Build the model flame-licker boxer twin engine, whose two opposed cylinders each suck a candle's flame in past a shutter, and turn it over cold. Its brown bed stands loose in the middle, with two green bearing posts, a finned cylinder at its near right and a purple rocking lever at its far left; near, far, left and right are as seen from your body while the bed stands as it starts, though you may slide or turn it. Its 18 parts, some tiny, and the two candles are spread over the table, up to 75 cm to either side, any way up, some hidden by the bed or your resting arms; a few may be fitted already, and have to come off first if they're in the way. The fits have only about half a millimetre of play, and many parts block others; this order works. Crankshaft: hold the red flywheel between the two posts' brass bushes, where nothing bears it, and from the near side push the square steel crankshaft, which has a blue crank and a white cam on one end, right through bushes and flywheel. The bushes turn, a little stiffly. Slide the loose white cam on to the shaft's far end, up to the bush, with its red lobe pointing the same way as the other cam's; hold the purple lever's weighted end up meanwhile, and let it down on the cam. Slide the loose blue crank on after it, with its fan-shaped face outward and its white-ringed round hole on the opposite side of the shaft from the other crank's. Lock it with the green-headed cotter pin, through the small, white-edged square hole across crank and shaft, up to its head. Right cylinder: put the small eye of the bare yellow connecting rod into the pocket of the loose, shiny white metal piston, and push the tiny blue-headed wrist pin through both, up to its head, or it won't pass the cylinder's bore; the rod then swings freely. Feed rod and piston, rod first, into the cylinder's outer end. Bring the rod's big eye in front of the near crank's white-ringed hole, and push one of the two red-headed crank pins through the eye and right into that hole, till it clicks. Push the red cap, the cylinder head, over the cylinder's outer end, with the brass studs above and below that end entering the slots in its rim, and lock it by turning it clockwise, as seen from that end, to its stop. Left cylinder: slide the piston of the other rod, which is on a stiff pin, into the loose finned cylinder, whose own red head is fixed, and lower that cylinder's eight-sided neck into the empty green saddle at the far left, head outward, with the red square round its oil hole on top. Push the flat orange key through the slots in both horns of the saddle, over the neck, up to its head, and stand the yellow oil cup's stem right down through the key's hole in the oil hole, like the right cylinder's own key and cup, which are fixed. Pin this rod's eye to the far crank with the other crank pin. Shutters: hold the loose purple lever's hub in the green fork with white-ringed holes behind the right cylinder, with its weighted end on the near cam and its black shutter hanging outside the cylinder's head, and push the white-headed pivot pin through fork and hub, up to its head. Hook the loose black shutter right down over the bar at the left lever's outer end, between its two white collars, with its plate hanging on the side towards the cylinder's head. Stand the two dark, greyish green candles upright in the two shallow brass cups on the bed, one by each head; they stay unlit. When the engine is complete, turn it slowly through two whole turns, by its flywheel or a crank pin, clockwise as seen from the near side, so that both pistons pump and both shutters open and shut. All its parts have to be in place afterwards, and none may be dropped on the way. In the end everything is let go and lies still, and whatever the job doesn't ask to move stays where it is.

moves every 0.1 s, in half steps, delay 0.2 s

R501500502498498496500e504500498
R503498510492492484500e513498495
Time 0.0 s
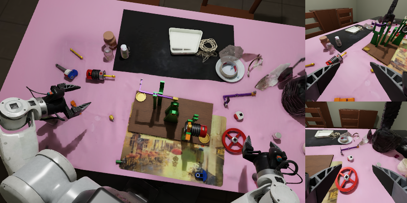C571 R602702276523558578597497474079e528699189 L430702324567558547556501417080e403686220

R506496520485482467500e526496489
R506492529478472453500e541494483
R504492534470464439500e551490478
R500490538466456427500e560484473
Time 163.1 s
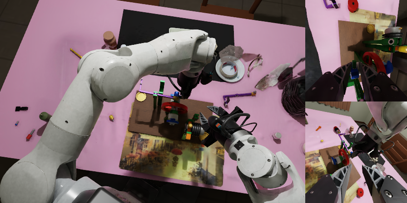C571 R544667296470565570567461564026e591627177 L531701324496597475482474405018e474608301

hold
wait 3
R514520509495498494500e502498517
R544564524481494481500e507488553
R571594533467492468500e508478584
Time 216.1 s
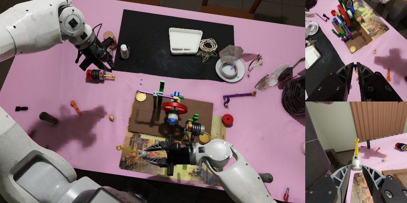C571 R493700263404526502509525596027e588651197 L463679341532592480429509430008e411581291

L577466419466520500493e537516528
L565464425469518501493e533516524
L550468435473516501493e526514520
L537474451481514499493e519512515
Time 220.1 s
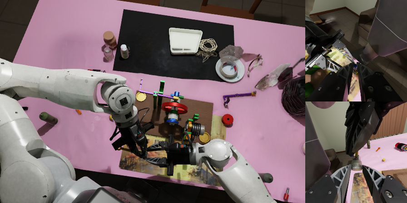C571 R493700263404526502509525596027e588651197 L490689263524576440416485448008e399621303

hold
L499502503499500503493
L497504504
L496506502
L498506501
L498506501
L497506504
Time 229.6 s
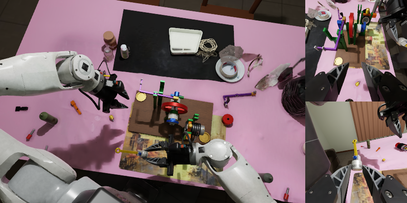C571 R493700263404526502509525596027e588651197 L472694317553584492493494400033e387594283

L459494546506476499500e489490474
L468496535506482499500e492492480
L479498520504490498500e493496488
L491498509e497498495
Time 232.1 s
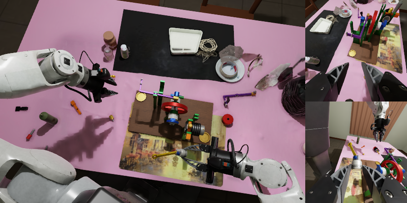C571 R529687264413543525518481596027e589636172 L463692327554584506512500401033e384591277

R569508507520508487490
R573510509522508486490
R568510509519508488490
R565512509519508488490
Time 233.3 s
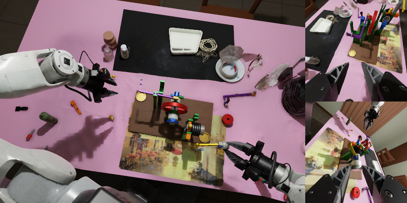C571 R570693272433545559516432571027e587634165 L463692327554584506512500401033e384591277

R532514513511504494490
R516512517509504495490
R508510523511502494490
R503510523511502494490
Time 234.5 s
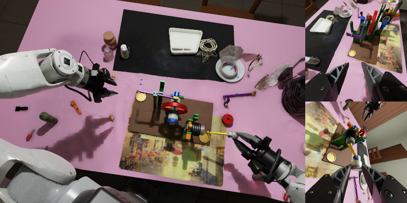C571 R579697281441540570510417555027e588638170 L463692327554584506512500401033e384591277

R500502504
hold
hold
hold
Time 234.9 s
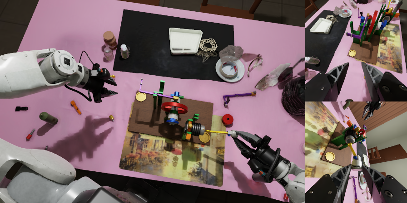C571 R579698282441540570510417555027e588638170 L463692327554584506512500401033e384591277

hold
R496500497505502497490
R491500496510502497490
R480502492
R474504498
R470502502
R468502503
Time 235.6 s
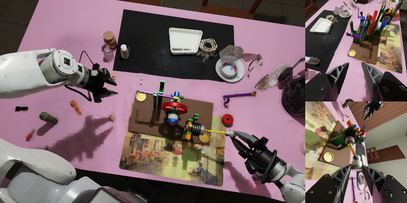C571 R577698282442537573510415551027e588638169 L463692327554584506512500401033e384591277

R470510502
R474518502
R475522504
R473522505
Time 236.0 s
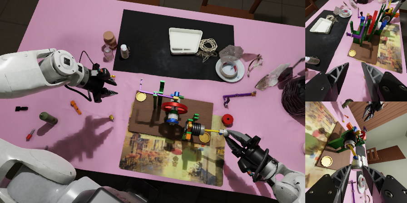C571 R571699283442537573509415551027e588639169 L463692327554584506512500401033e384591277

R471522504
R472522503
R471520504
R471520506
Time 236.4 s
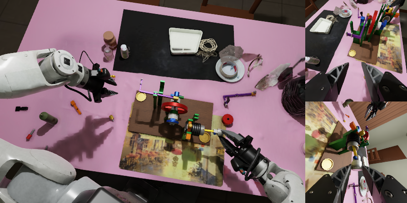C571 R567703284443537573509415551027e588640170 L463692327554584506512500401033e384591277

R471514504
R472506503
R477502503
R485502501
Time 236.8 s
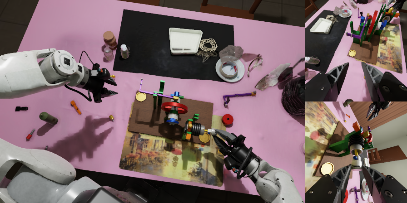C571 R562706286442537573510415551027e588642171 L463692327554584506512500401033e384591277

R487502500
R487502500
R487500500
R487500500
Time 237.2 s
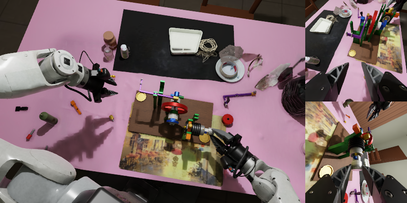C571 R559706286442537573510415551027e588642171 L463692327554584506512500401033e384591277

R487502500
R487502500
R490502498
R495500498
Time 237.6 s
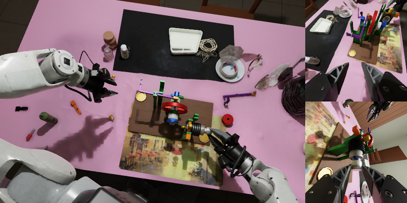C571 R557706287442537573510415551027e588642171 L463692327554584506512500401033e384591277

hold
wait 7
R499500498503500501490
R497500499507502501490
R491502500
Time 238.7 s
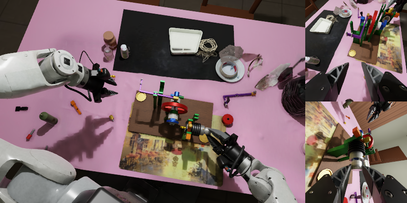C571 R556706287442536573510414551027e588642171 L463692327554584506512500401033e384591277

R488504499
R489500501
R489500501
R488500502
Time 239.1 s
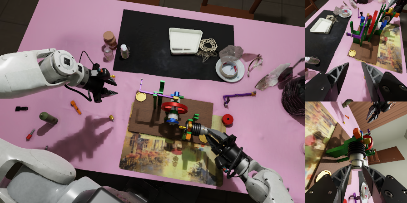C571 R555706287443535574510413549027e588643171 L463692327554584506512500401033e384591277

R488500502
R489500501
R489500501
R489500501
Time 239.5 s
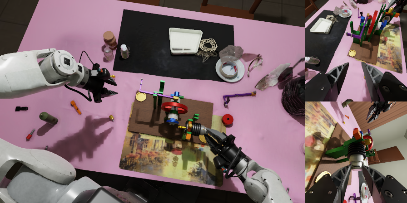C571 R554706287443535574510413549027e588642171 L463692327554584506512500401033e384591277

R489500501
R489500501
R489500501
R489500501
R489500501
R489500501
R489500501
R489500501
R489500501
R489500501
R489500501
R494500501
R497500499
R500500500502498499490
R506500499
R506500499
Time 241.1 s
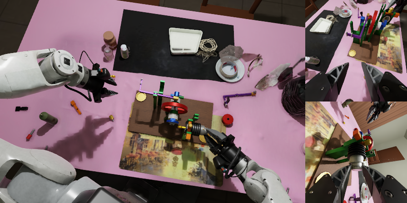C571 R554706287443535574510413549027e588643171 L463692327554584506512500401033e384591277

hold
hold
hold
hold
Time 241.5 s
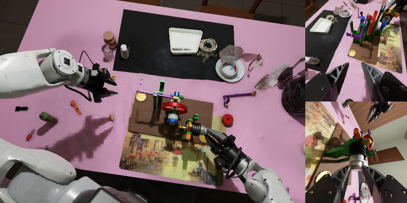C571 R555706287443535574509413548027e588643171 L463692327554584506512500401033e384591277

hold
R499498503
R495498503
R492498502
R488498502
R488500502
R489500501
R494500501
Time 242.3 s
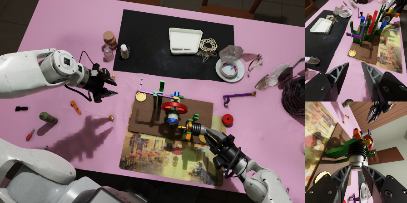C571 R554706287443535574509413548027e588643171 L463692327554584506512500401033e384591277

R496500500
R496500500
R496500500
R496500500
R496500500
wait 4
R498500501500498500514
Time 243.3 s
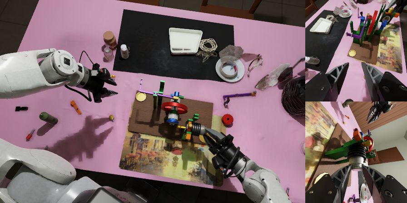C571 R553706287443535574509413548027e588643171 L463692327554584506512500401033e384591277

R500500500500498500507
R501500502500500500505
R505502502
R505500502
R504500500
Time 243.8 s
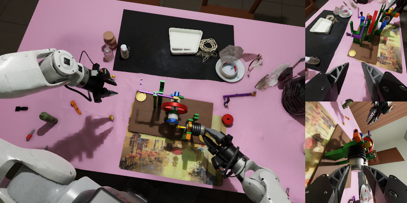C571 R552706287442534574510413548034e588643171 L463692327554584506512500401033e384591277

R504500500
R507500496
R509500495
R515496490
R516494487
R517494489
R516496492
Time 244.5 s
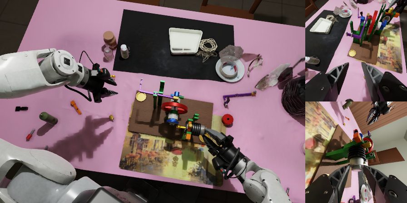C571 R553705285442534574510413548034e588642170 L463692327554584506512500401033e384591277

R514496493
R514496493
R514494493
R514494493
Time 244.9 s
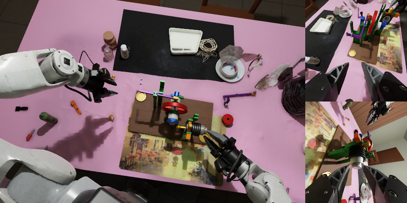C571 R554705284442534574510413548034e587641168 L463692327554584506512500401033e384591277

R513496495
R510498497
R507498501
R507498501
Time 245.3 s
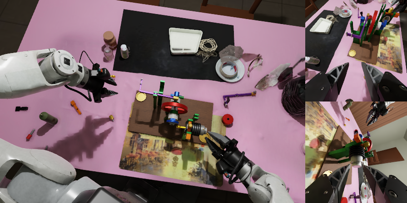C571 R555704283442534574510413548034e587640167 L463692327554584506512500401033e384591277

R507500501
R507500501
R507500501
R507498501
R507500501
R504500500
R504500500
R504500500
R504500500
R504500500
R504500500
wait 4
R519496476503512505500
R537492454506526508500
R529504453501522506500
R528508449500522509500
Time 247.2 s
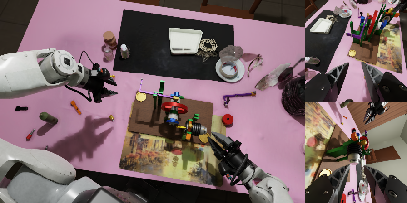C571 R560702280448530580516411543034e586638164 L463692327554584506512500401033e384591277

R537504446506528511500
R529512451502520508500
R529514453501520511500
R538512448504526516500
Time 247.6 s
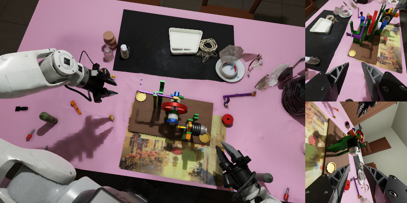C571 R566702271460525588527411537034e583632157 L463692327554584506512500401033e384591277

R529516456499520512500
R530516455501518511500
R539512450504524516500
R531520456500518513500
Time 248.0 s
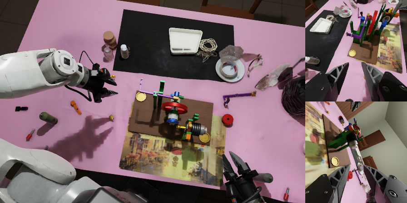C571 R573703263472518594540413528034e582630153 L463692327554584506512500401033e384591277

R530518457501518515500
R540518452504524520500
R529520460501518515500
R529520460501516515500
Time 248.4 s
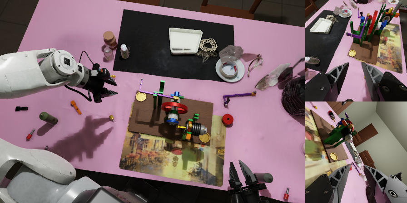C571 R582705254486512598554418518034e581629152 L463692327554584506512500401033e384591277

R538518453502522521500
R528520463499516516500
R527520465499516516500
R540522456501522524500
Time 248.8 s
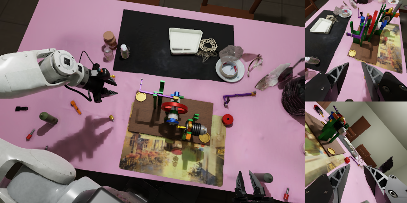C571 R589708246497510599565424509034e581629152 L463692327554584506512500401033e384591277

R525522466500514518500
R526522468499514516500
R538524460500520525500
R526522468498514517500
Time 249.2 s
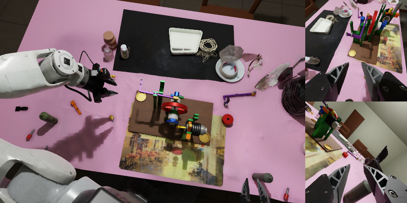C571 R596711239509508599575433499034e581630152 L463692327554584506512500401033e384591277

R525522471498514517500
R539526462501520527500
R546532453498522530500
R545534456495522530500
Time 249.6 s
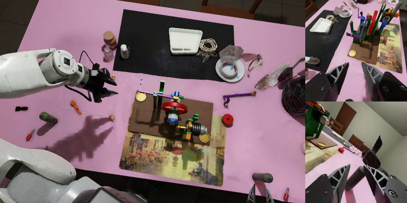C571 R605714232521511597583446488034e581630152 L463692327554584506512500401033e384591277

R545532461495522530500
R547532460493522531500
R548532463493520531500
R551526469495520530500
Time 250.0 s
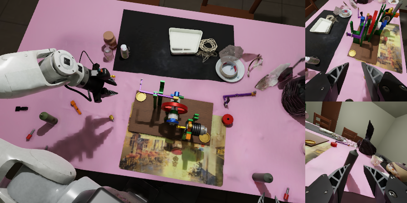C571 R613720225532519593590463476034e581631152 L463692327554584506512500401033e384591277

R557522479498520526500
R554524483496520527500
R529516491497512515500
R525514496496510514500
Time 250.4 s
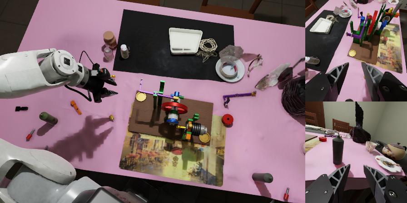C571 R624727218541532586591481463034e581629152 L463692327554584506512500401033e384591277

R530522493494512519500
R532516497495512516500
R518508500497506508500
R513508502497504508500
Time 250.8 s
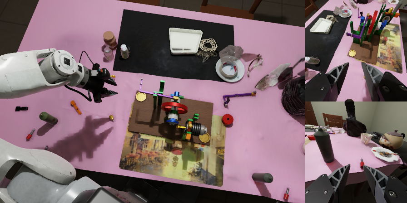C571 R631732216544542579589492455034e581629152 L463692327554584506512500401033e384591277

R515512503497506511500
R514508506497506508500
R510508506499504507500
R505508506499502507500
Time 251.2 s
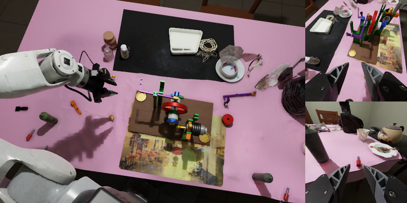C571 R634733216545546577588495452034e581629152 L463692327554584506512500401033e384591277

R505508506498502505500
R505506506498504505500
R505506506498504505500
R504506507498502505500
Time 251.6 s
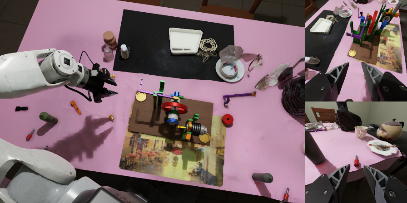C571 R636735216545549575586498449034e581630152 L463692327554584506512500401033e384591277

R501504506
R500502504
R497502504
R496502505
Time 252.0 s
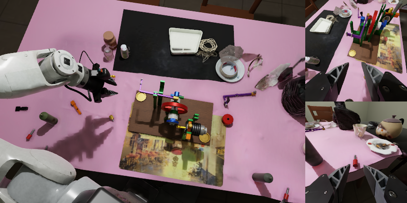C571 R637736216545551573585500448034e581630152 L463692327554584506512500401033e384591277

R496502505
R496502505
R496502505
R496502505
R497500504
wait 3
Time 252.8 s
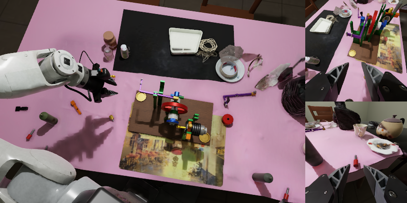C571 R637736217545551574586500448034e581630153 L463692327554584506512500401033e384591277

hold
R505506509502498499492
R508512519502498499492
R510516524
R511516526502498499500
R510512519
R506510515
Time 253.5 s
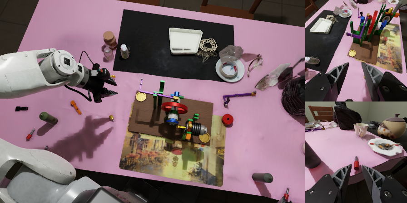C571 R639738220544550575586500449026e582633155 L463692327554584506512500401033e384591277

R505506509
R503504505
hold
hold
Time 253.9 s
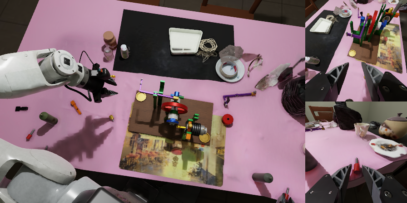C571 R640740223544549575586500450026e583635157 L463692327554584506512500401033e384591277

R501500502500500500474
R501500502500500500474
R500500500500500500486
R500500500500500500487
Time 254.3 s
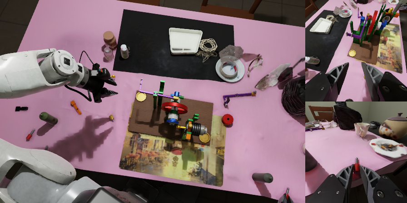C571 R640740223544549575586500450014e583635157 L463692327554584506512500401033e384591277

R500500500500500500487
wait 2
R500492500
R500484500
R504468498
R505458497
R507470496
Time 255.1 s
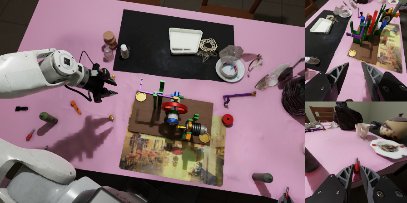C571 R639738223543550575587501450014e583634156 L463692327554584506512500401033e384591277

R506486495
R503498496
hold
hold
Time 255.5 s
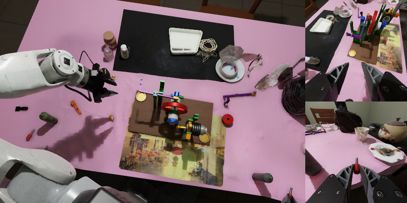C571 R640733223543549575587500450014e581630153 L463692327554584506512500401033e384591277

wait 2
R486498494500500500490e497494495
R443498487501496506490e492480484
R392494475503490514490e483464473
R361484467505488518490e479450468
R356472467507490517490e476444472
R377470472507494517490e480448479
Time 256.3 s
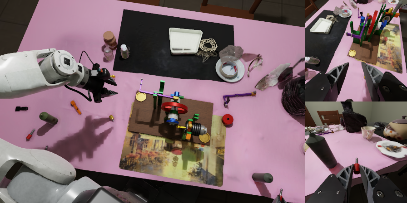C571 R625732222537549579589507454014e580626150 L463692327554584506512500401033e384591277

R421478478502498512490e486464487
R466492486e493482495
R493498495
hold
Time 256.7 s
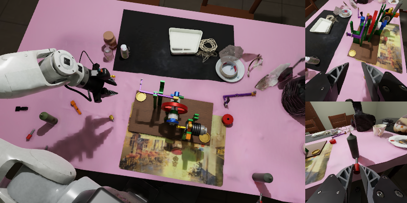C571 R604727218529550582589517458014e576618146 L463692327554584506512500401033e384591277

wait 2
R481506515502498504490e505506504
R430520555504492512490e515526515
R358532608508484523490e527552529
R291528644513480534490e532578540
